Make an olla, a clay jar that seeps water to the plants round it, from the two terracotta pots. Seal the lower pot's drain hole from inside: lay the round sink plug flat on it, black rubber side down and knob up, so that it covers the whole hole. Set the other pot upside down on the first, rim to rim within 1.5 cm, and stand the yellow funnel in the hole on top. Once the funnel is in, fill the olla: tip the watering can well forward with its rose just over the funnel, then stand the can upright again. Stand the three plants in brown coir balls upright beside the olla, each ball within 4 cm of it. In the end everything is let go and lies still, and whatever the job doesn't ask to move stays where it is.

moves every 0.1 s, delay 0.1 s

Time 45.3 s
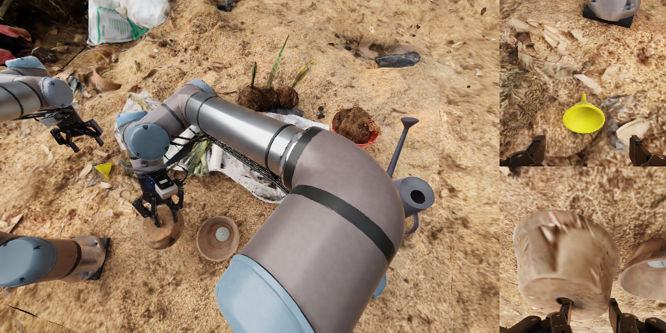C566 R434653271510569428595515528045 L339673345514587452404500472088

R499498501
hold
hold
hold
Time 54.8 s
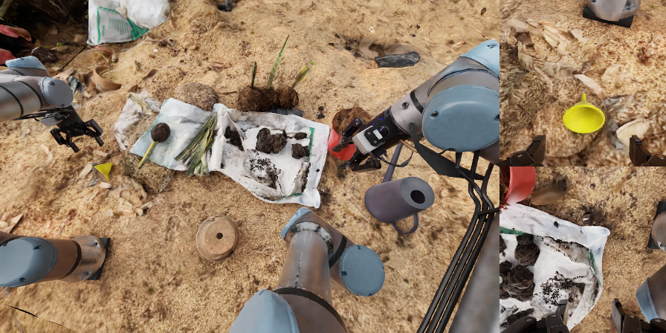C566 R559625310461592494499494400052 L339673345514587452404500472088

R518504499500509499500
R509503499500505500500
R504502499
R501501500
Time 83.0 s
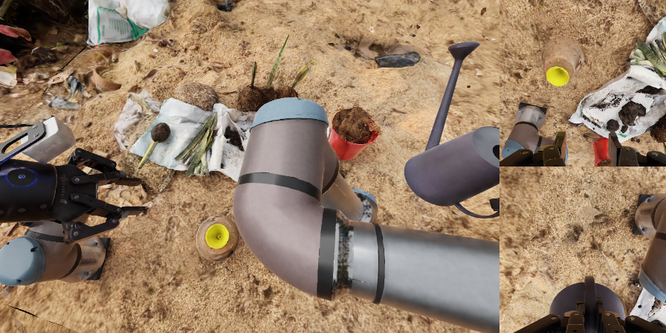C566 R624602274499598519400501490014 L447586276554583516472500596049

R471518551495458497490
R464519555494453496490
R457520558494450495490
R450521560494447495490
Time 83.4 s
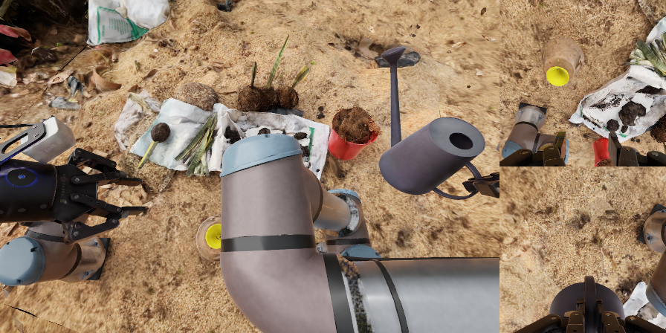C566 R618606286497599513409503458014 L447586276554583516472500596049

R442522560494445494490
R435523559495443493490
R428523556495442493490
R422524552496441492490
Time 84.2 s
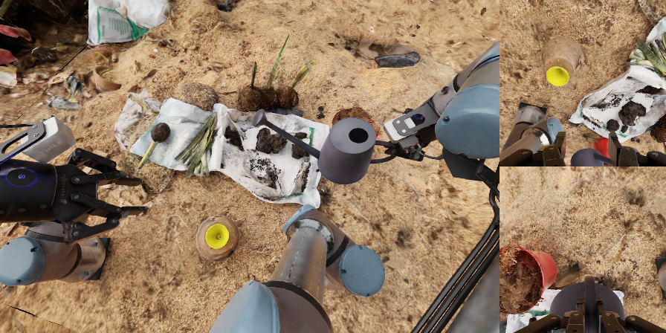C566 R585616313501600503481504402014 L447586276554583516472500596049

R410520519499448492490
R413519512499451493490
R418518506500455493490
R425516501500459494490
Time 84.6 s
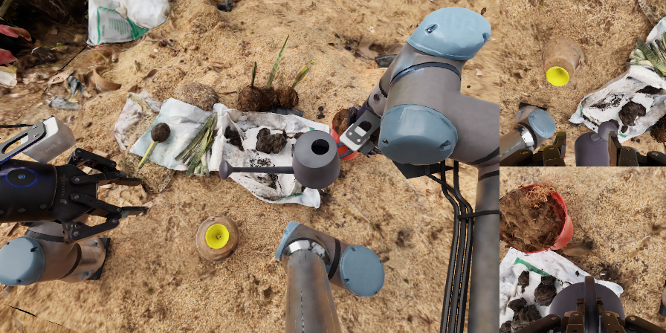C566 R564620318506600504525502403014 L447586276554583516472500596049

R434514498500465495490
R444512495500470495490
R455510495500476496490
R468507495500483497490
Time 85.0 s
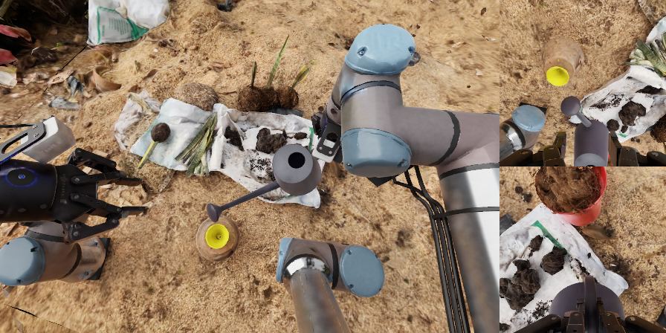C566 R547624318509599507553501415014 L447586276554583516472500596049

R479505497500489498490
R489503498500494499490
R494502499500497500490
R498502500
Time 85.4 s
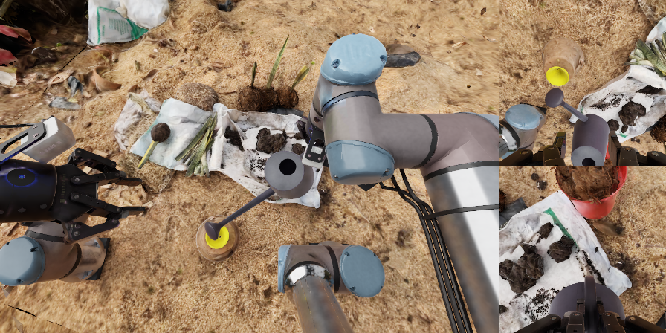C566 R541625317510599508562500422014 L447586276554583516472500596049

hold
hold
hold
hold
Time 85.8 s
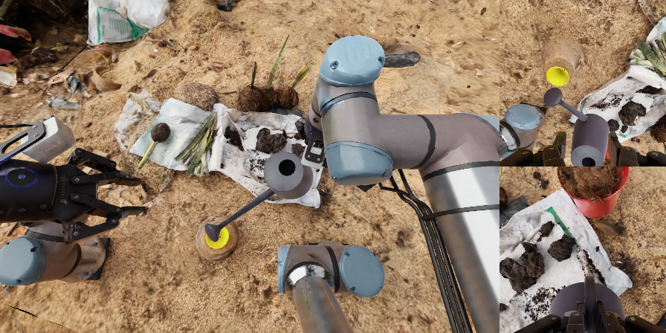C566 R541625317510599508563500422014 L447586276554583516472500596049

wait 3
R500495499502500498490
R499491499504500495490
R498481498507500491490
R496473497510500488490
R493464495512500485490
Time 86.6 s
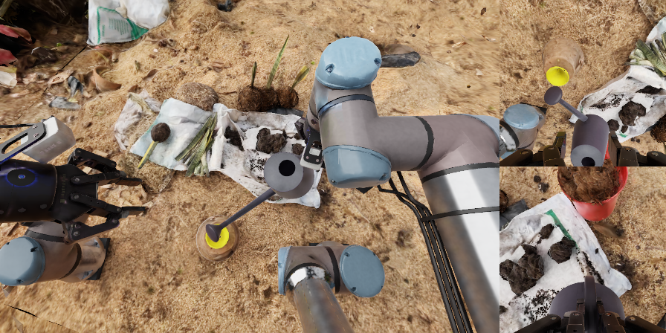C566 R541624317513599510563500422014 L447586276554583516472500596049

R491457493514500483490
R487452490516500482490
R485448488516500481490
R481446485517500481490
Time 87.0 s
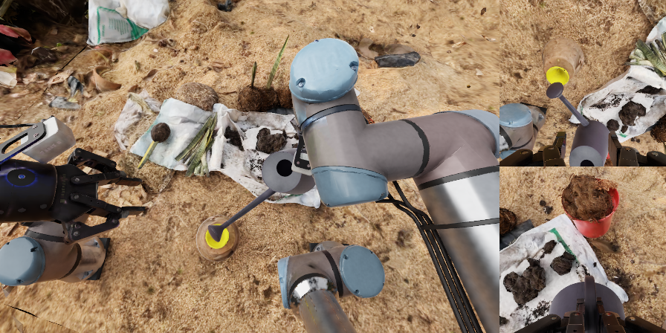C566 R539615316526594520563499422014 L447586276554583516472500596049

R479444483517499481490
R475443481517499481490
R473442479517499481490
R473445479515499483490
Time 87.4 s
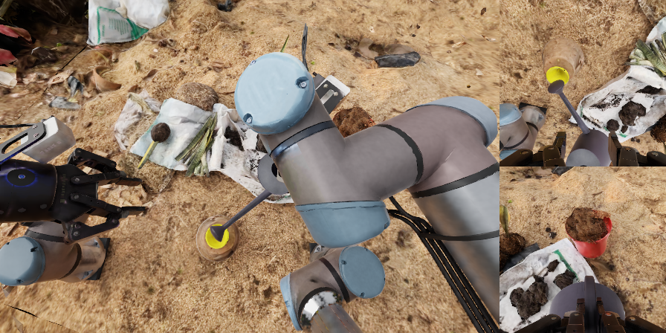C566 R534602312541585532563499422014 L447586276554583516472500596049

R473449479514500484490
R477458482512500487490
R481465485510500489490
R487476490507499493490
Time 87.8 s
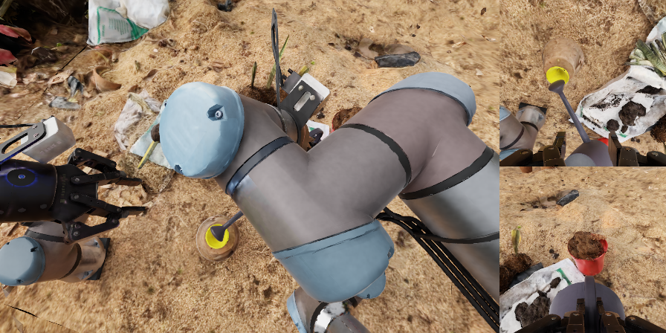C566 R528590307552575541563499422014 L447586276554583516472500596049

R492484494504499496490
R495491496502499498490
R497495498
R499497499
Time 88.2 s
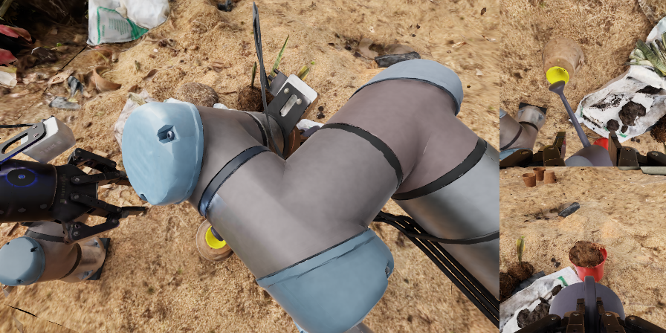C566 R525586305555571544563500422014 L447586276554583516472500596049

R499498499
hold
hold
hold
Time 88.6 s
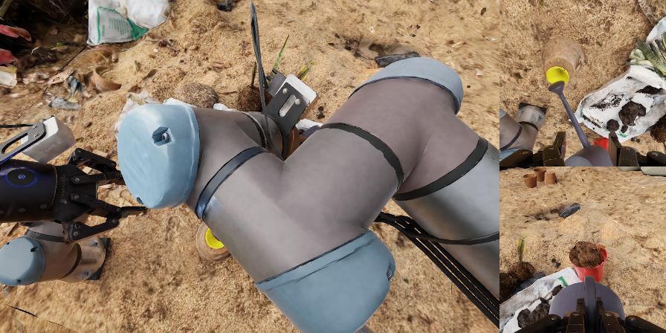C566 R525586305555570545563500423014 L447586276554583516472500596049

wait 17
R502501501499501500490
R508506502494502502490
R515513503487504504490
R522521505479506509490
R527526507473507514490
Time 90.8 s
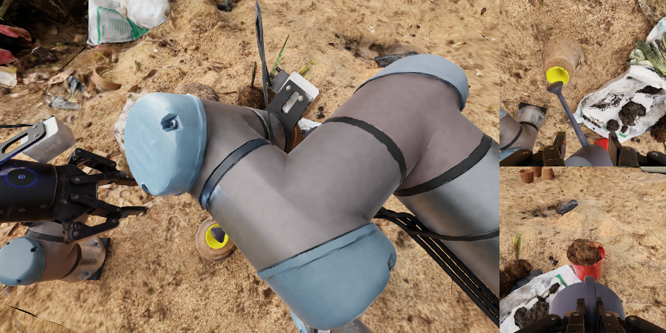C566 R527587305555573541562497422014 L447586276554583516472500596049

R529527510469507520490
R527526513469505526490
R525522518472504531490
R521515523478502535490
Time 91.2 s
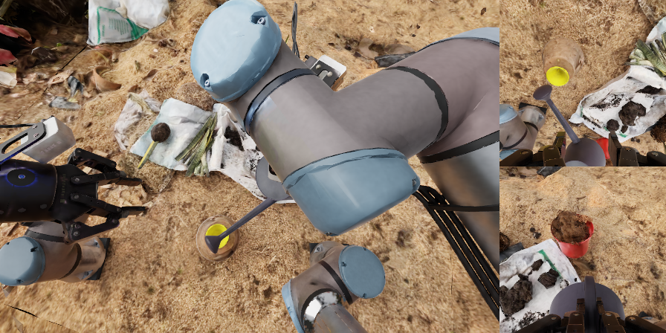C566 R534594307545588517559485420014 L447586276554583516472500596049

R518508527485500535490
R516502529492499533490
R514497529497498528490
R511495524500498521490
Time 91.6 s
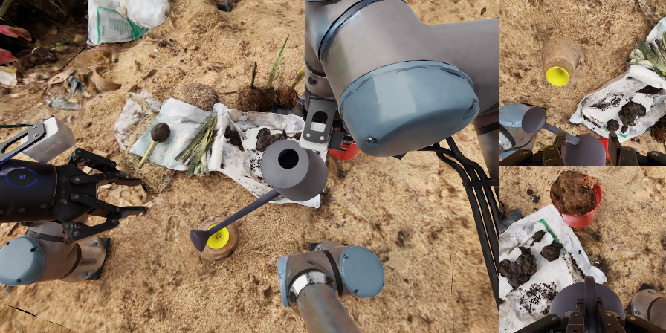C566 R538597312519598502561490422014 L447586276554583516472500596049

R508495517501499514490
R505496510501499508490
R503497506501500504490
R501498503
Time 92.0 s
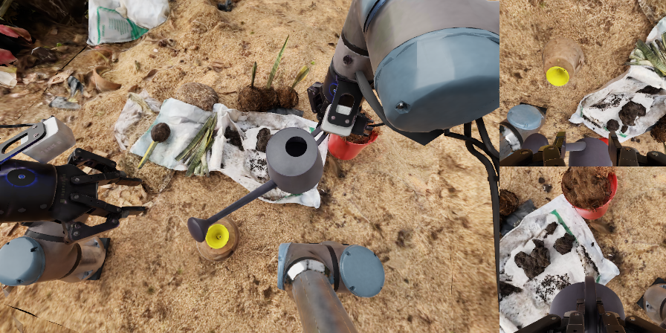C566 R540597317505600502563498422014 L447586276554583516472500596049

R501499502
R500499501
hold
hold
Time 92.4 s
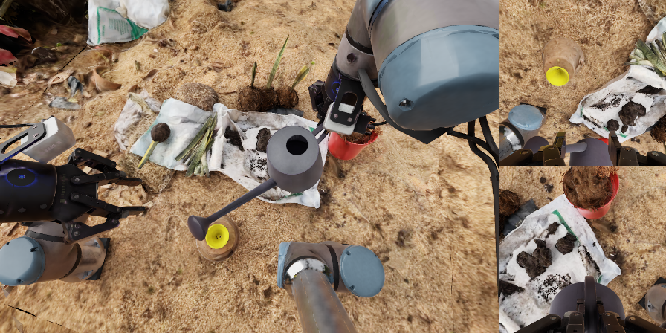C566 R541596317504600502563500422014 L447586276554583516472500596049

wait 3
R502500500500501500490
R507502501500504501490
R516504502500508501490
R527507503500514502490
R538510503499520503490
R549513502499526503490
R559516500499532504490
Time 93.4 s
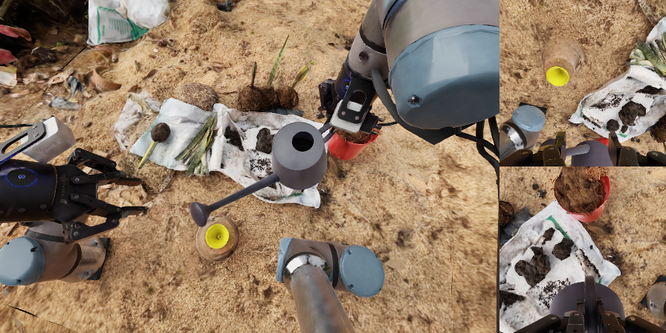C566 R546597318503600503555501416014 L447586276554583516472500596049

R567518497499538505490
R575521492500542505490
R580523487500546506490
R584524481501550506490
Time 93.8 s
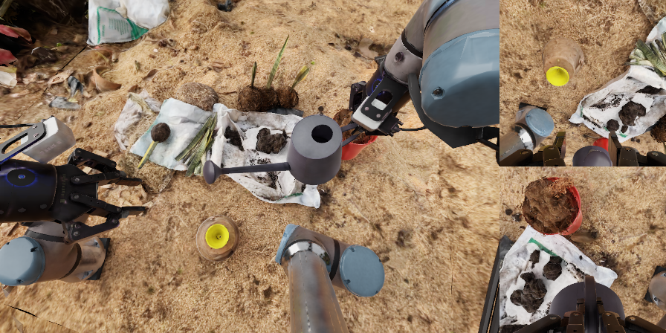C566 R562601318500600502528502404014 L447586276554583516472500596049

R586526475501553506490
R586527469501555506490
R585528462502557507490
R582528456502558507490
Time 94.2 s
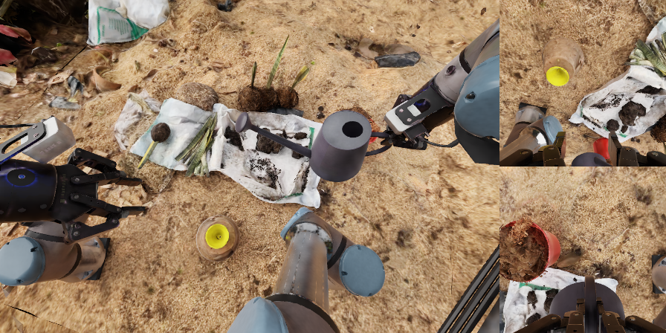C566 R582607313496600504485503401014 L447586276554583516472500596049

R578529451503558507490
R573529447503558506490
R568529443504558506490
R562528441504556505490
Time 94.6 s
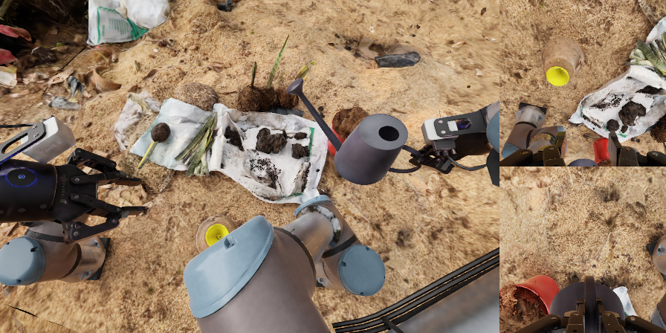C566 R602613302493599509441503420014 L447586276554583516472500596049

R555527440505555505490
R548526441505552504490
R542525443505549504490
R535523446504545504490
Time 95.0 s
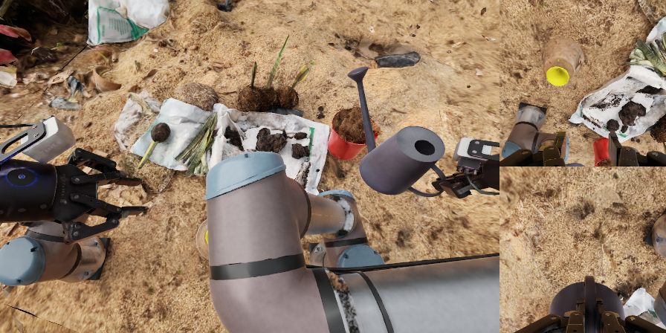C566 R616619288495599515411503455014 L447586276554583516472500596049

R529521450504541503490
R524519455504536503490
R518516461503530502490
R514513469503524502490
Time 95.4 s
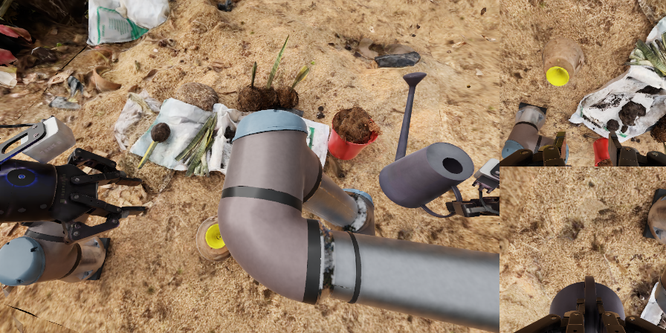C566 R624624275499598520401501488014 L447586276554583516472500596049

R509510477502517501490
R506507486502511501490
R503504492501506501490
R501503496501503500490
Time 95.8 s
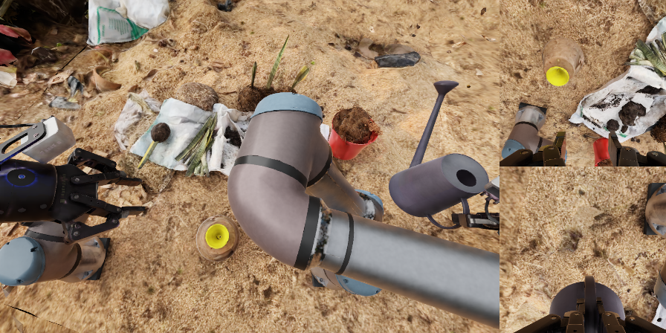C566 R626627269501598521400500504014 L447586276554583516472500596049

R500502498
hold
hold
hold
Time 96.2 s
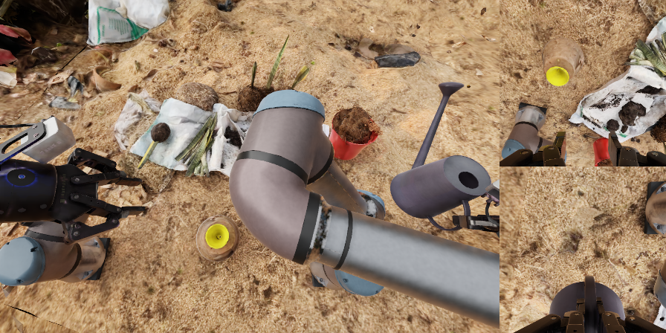C566 R627627268502598522400500506014 L447586276554583516472500596049

R501509500
R506532499
R509563498
R509593498
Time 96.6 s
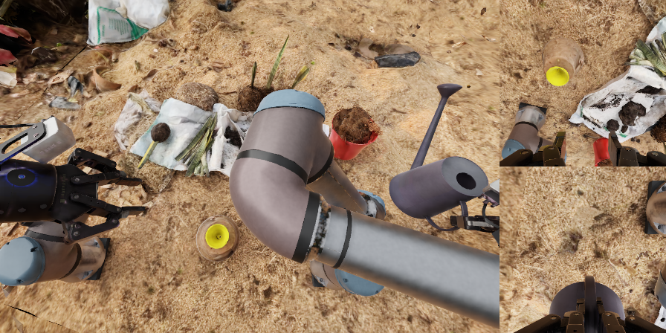C566 R627630268502598522400500506014 L447586276554583516472500596049

R503612499
R496614502
R492596503
R492567503
